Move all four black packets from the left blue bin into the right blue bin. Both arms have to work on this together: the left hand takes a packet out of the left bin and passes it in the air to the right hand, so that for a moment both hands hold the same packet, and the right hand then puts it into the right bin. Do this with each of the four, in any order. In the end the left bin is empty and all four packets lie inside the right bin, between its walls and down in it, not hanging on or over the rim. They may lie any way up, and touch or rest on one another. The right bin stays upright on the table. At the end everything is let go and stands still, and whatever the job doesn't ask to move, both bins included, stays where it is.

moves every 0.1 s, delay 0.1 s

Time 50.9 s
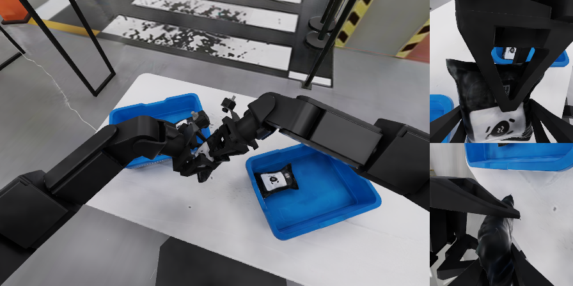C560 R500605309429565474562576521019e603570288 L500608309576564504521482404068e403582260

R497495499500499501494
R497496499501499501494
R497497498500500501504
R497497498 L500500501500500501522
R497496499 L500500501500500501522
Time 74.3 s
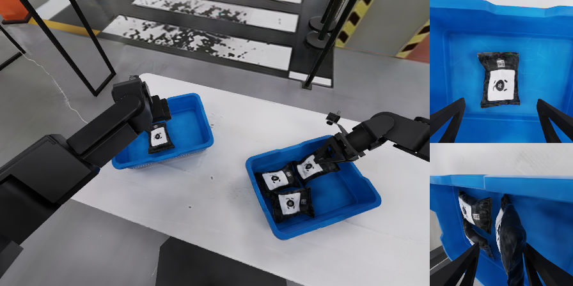C560 R579629314444581482577559524057e637547264 L451621345493597524595499532088e409576277

R527471512501503499506 L500528500498498499500e504500503
R529465515502503499500 L499530502
R518461516503502500500 L501529500
R508465512503502500500 L505528496497499499500
R501468508503501501500 L511528491496499498500
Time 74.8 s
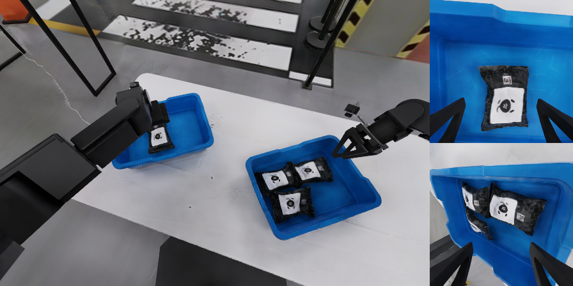C560 R589619315445582481579558522067e640540262 L448631349492597525594499534088e410577277

R496475505502500502500 L510519492497500499500
R497478506 L509516493
R497478505 L509515494
R498476506503500501500 L510517492
R498478506503500501500 L511516491498500498500
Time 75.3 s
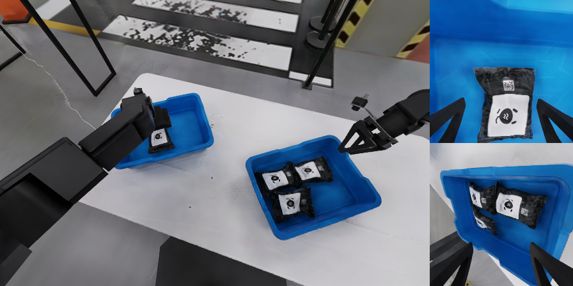C560 R590613316445581481579558521067e642537260 L448637349491597524594500534088e412579277

R497480505 L510514492
R497481505 L510514492497500498500
R498480506 L510514493
R498480506 L511514493
R498483505503500501500e502488500 L511511493
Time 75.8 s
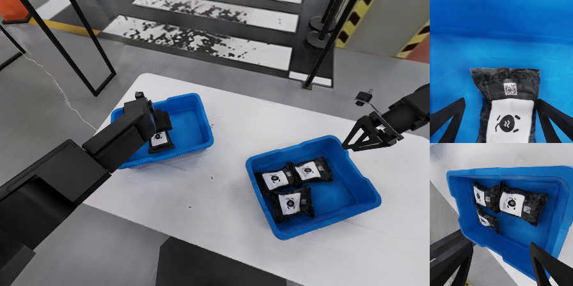C560 R590609316445581481579558521067e642535259 L448640349492597523594500534088e414580276

R498486505e502489501 L510509492
R499490502 L510508492
R497493501 L510508492
R497492501 L510508493
R497492501 L510507493
